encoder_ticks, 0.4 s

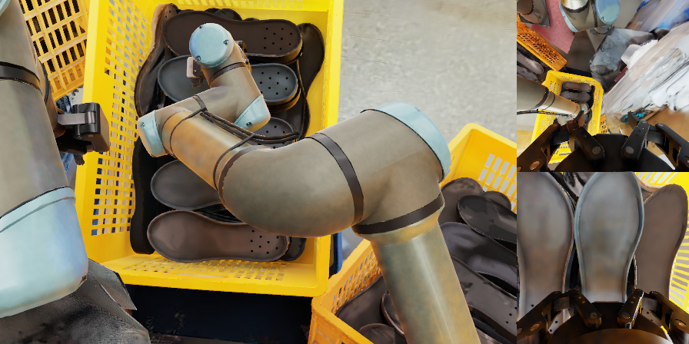R joints -65 -137 -73 -34 65 119, 874 -76 563, 56 -21 -80, 80 -10 59, 83. L joints -74 -53 -86 -103 92 14, 276 163 1034, 43 18 -88, -10 98 15, 88. Camera -107 -24 1457, 63 -5 -78, -8 -100 0
1309,494,1220,1661,2786,3403,83,1206,1445,1068,872,3099,2207,88

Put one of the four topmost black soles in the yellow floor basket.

1315,579,1258,1505,2792,3448,66,1206,1445,1068,872,3099,2207,88
